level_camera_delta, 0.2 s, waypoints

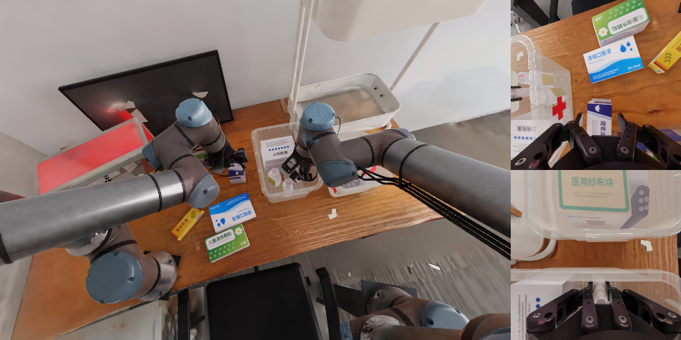R 126 669 319, 0 100 0, 16 1 -99, 28. L -123 654 342, 17 99 2, -98 17 -8, 74. Camera 755, -5 89 45, 100 6 0

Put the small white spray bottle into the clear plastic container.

R500523499500500500472 L500499500500500500501
